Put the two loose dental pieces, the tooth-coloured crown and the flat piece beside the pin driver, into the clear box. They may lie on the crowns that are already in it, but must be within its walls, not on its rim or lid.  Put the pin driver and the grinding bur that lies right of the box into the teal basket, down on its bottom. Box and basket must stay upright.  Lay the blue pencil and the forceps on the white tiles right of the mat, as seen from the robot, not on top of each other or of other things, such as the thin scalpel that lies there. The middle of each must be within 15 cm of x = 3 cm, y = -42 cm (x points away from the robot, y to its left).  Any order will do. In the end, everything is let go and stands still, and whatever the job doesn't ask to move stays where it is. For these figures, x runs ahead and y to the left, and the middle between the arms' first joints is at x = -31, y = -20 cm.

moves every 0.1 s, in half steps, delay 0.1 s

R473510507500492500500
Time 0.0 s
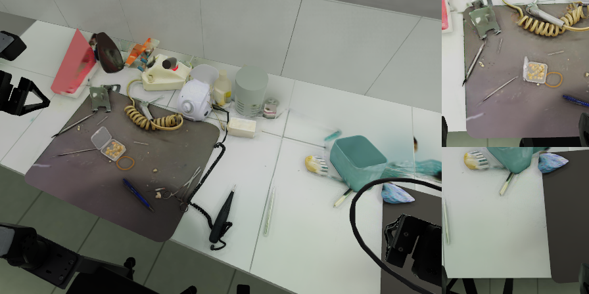C561 R574601268517588544593500463098 L397602340517589543593501463098

R446520516500486500500
R425522523500482500460
R420516521504484498460
R422516520504486498460
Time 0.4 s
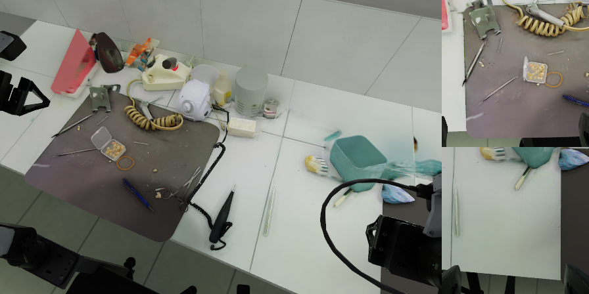C561 R565606271511589544596501473068 L397602340517589543593501463098

R448510511504494498468
R451510512504494498480
R442512516503492497500
R428516520504486498500
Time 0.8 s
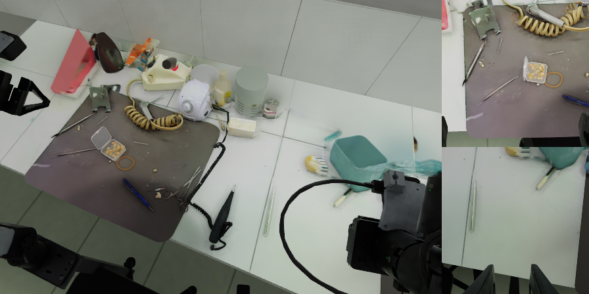C561 R554609274507590544599501483027 L397602340517589543593501463098

R447512514504492498500
R447512514504494498500
R438514518504492498500
R427518522504488498500
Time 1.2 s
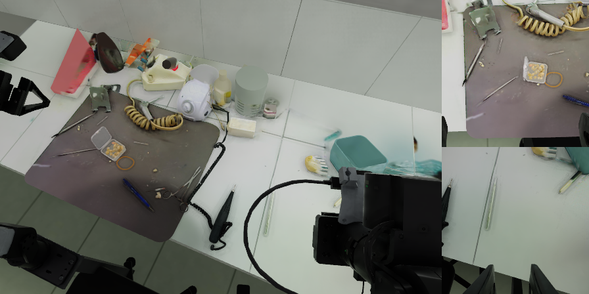C561 R543613277503590544600500493027 L397602340517589543593501463098

R448514516502492499500
R447518518500492500500
R440522523500490500500
R427528527500486500500
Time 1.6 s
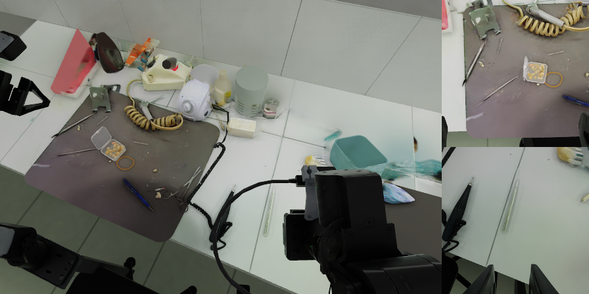C561 R532616280499589545600500502027 L397602340516589543593501463098

R445524519499492498500
R444522517499492498500
R438522522500490500500
R424528526500486500500
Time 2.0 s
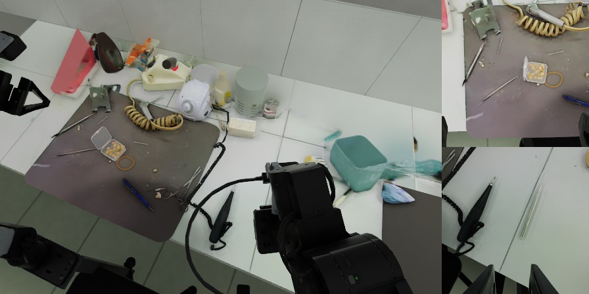C561 R521620283495590544599500512027 L397602340516589543593501463098

R443524520499490498500
R442522518499488498500
R436522523502488499500
R422524527502484499500
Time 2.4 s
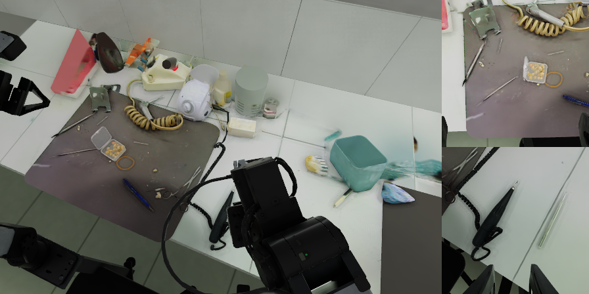C561 R510624287492590542598499521027 L397602340516589543593501463098

R440518521500488500500
R440512523503488501500
R430504530505486502500
R414506532506482504500
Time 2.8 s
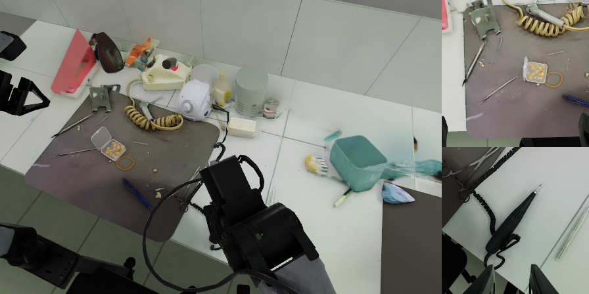C561 R500631289489592539596499529027 L397602340516589543593501463098

R428496531506486504500
R428494531506484504500
R419492534509482505500
R406500535507478506500
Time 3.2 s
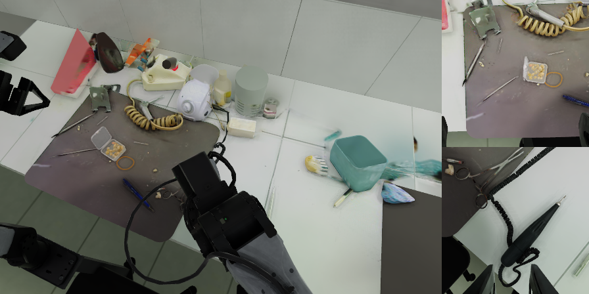C561 R490635292487592537593498537027 L397602340516589543593501463098

R424498526507482506500
R422498527505480507500
R415496530505478507500
R401500533506476508500
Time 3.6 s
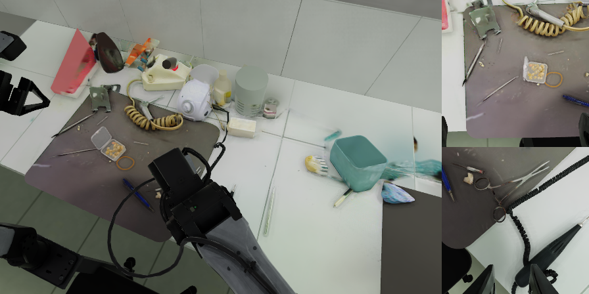C561 R480639296485592535589497545027 L397602340516589543593501463098

R417500524505480507500
R419500524505480507500
R412498529506478508500
R400504531503474507500
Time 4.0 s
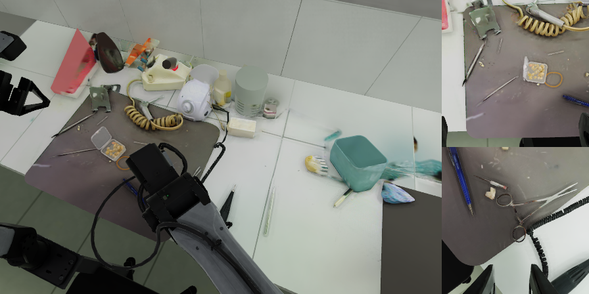C561 R469643299482592533585498553027 L397602340516589543593501463098

R418502522503478507500
R421508518501478506500
R416512518501478506500
R405518523500476504500
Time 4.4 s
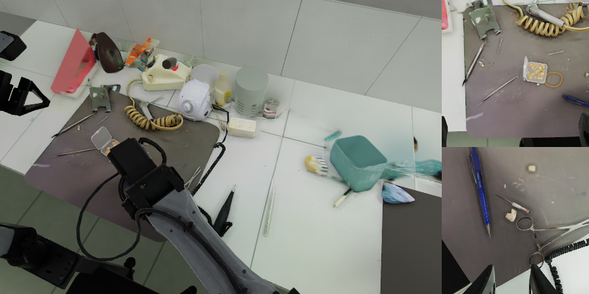C561 R458647304478592531579498561027 L397602340516589543593501463098

R425518512499480503500
R432530509497482503500
R439534509496484502500
R437538511496484502500
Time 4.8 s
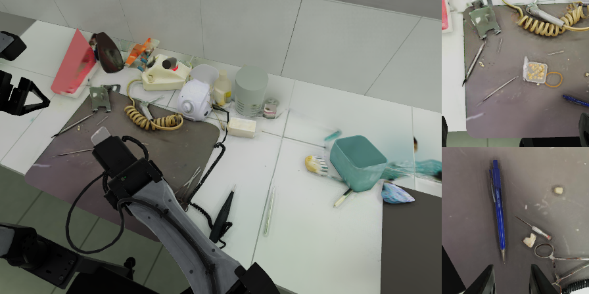C561 R448654306477593527573499568027 L397602340516589543593501463098

R450530504496486502500
R463526500496490502500
R473518498496492502500
R476516499498494501500
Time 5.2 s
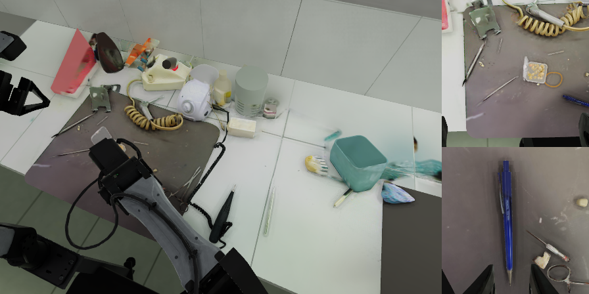C561 R444661307478595522570499571027 L397602340516589543593501463098

R480518498498494501500
R480514498
R480510498499496503500
R480510498
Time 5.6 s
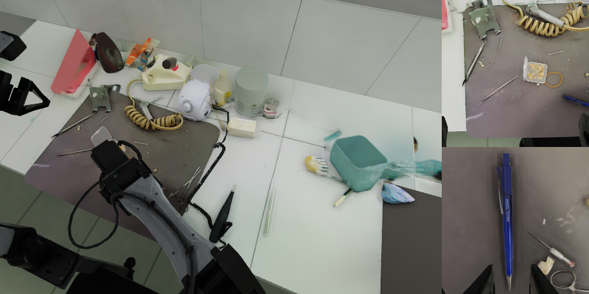C561 R444665307480596520570499572027 L397602340516589543593501463098

R480508498
R480502498
R484498503
R487498505502500504500
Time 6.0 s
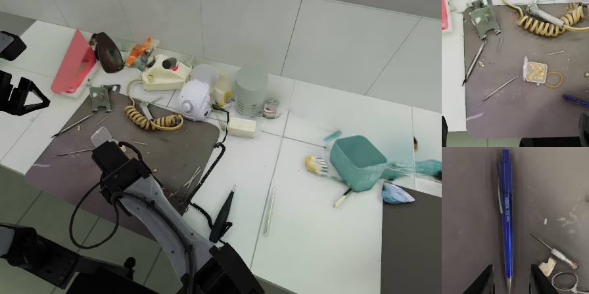C561 R444666307481596520570499572027 L397602340516589543593501463098

R491500508
R491498508
R491500508
R488498507
R488500507
R488498507
R488498507
R488498507
R488498507
R491498508
R491498508
R488498507
R488500507
R488500507
R488498507
R488498507
R490498507
R489498509
R488498507
R488498507
R488498507
R489498509
R489498509
R488498507
R488498507
R488498507
R487502505501500502500
R484506504
R484510504501498502500
R482510503
R481508502501498502500
R479510502
